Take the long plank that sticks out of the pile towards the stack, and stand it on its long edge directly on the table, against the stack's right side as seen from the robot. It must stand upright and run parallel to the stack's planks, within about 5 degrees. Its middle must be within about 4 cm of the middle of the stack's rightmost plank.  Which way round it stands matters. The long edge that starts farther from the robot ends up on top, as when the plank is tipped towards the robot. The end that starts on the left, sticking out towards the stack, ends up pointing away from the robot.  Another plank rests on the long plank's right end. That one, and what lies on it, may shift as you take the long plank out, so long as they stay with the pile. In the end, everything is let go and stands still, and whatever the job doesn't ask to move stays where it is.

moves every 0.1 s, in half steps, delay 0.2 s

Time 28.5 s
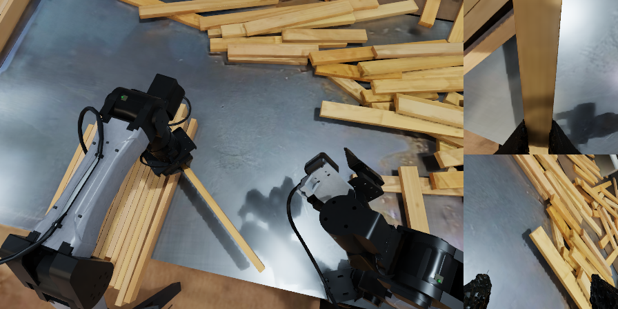C570 R550624290502548588564432536070 L470656293518598491579491560015

R510516497493502488500 L489542477489568513490
R506512498494502492500 L491542477489568513490
R502510500496502494500 L491542479489566513490
R502504500 L491540481489566513490
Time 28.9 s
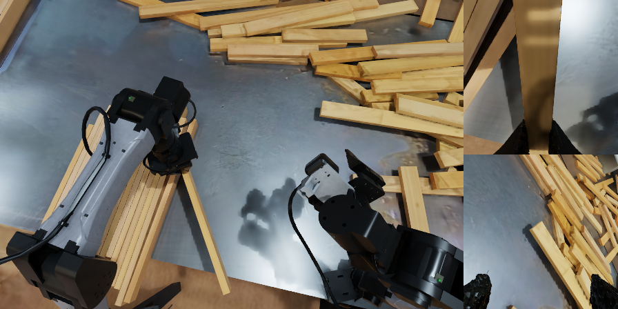C570 R551625290504550586562431538070 L470657293513599491593491535015

L491550483487566515490
L491560483487566515490
L491572485487560515490
L491578485485550515490
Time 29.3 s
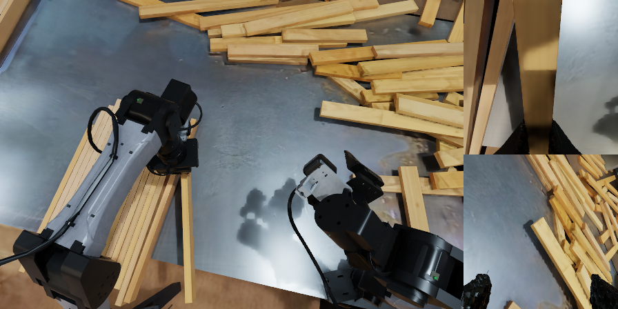C570 R551626289505552585560430539070 L469659293507599491600494506015

L491582487485540513490
L493570490485528511490
L493568490487522511490
L495566490487516511490
